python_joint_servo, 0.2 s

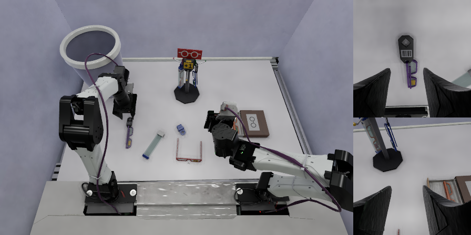R joints 60 66 30 21 61 16, 274 -118 194, 99 -3 -14, -3 -100 -3, 49. L joints -5 111 79 -53 0 -4, 342 274 58, 11 -1 -99, -1 -100 0, 50. Camera -112 42 851, 49 0 -87, -1 -100 0
right.servo_j([1.047, 1.157, 0.532, 0.359, 1.060, 0.280])
right.gripper.move(0.049)
left.servo_j([-0.095, 1.929, 1.385, -0.923, -0.007, -0.077])
left.gripper.move(0.050)

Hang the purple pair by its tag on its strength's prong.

right.gripper.move(0.050)
left.servo_j([-0.096, 1.927, 1.375, -0.919, -0.003, -0.076])
